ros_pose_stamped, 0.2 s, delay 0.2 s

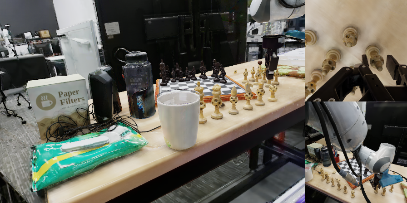R 396 -252 49, -1 0 -100, -64 76 0, 36. Camera -72 584 266, 83 -46 -33, -51 -85 -9
pose: {position: {x: 0.3959, y: -0.2519, z: 0.0493}, orientation: {x: 0.343, y: -0.939, z: -0.001, w: 0.003}}
gripper: {position: 0.0356}

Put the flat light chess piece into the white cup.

pose: {position: {x: 0.3977, y: -0.2347, z: 0.1023}, orientation: {x: 0.309, y: -0.951, z: 0.001, w: 0.002}}
gripper: {position: 0.0458}
